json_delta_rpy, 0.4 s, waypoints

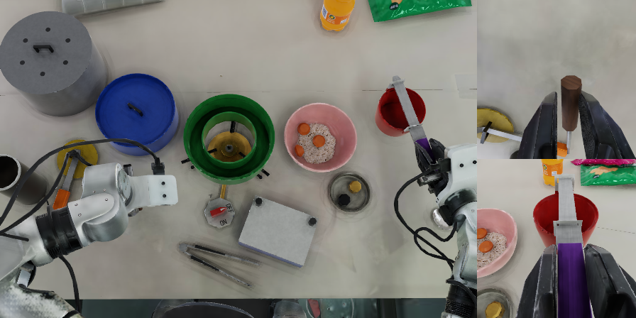R 384 -299 133, 87 33 -36, 35 -94 1, 20. L 245 183 75, 3 1 -100, -97 -24 -3, 13. Camera 93 -16 923, 29 3 -96, 10 -99 0

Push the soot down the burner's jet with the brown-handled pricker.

{"right": {"position": {"x": 0.0, "y": 0.1, "z": 0.2}, "grip": 0.00}, "left": {"position": {"x": 54.7, "y": -51.3, "z": 96.6}, "rotation": {"roll": -28.1, "pitch": -10.8, "yaw": 12.1}, "grip": 0.00}}
